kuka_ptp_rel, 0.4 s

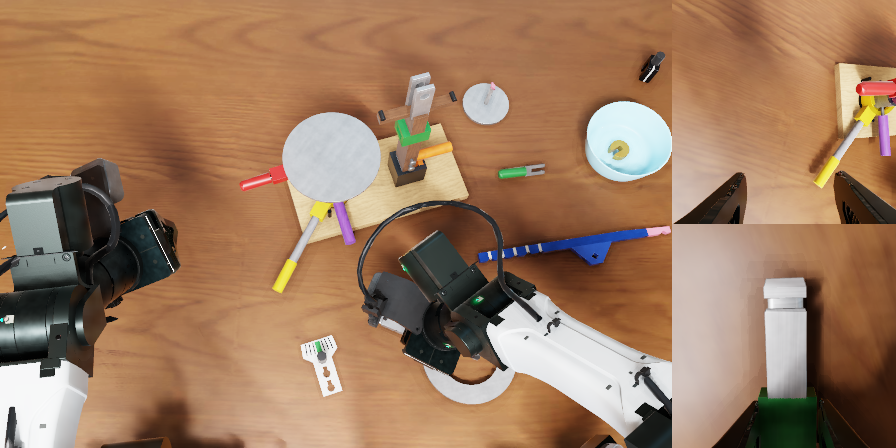R joints 39 87 38 -29 -8 -28, 193 -71 20, 8 23 -97, 92 -40 -2, 24. L joints 6 57 51 -50 15 -20, 264 239 200, 57 -18 -80, 23 -90 37, 41. Camera 35 35 898, 33 1 -94, 1 -100 0

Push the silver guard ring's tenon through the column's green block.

R: PTP_REL {A1 -4.16, A2 -8.03, A3 4.73, A4 1.06, A5 -10.50, A6 13.83}
R: GRIP(0.0)
L: PTP_REL {A1 -4.69, A2 7.12, A3 6.15, A4 10.01, A5 26.26, A6 -33.90}
L: GRIP(53.0)
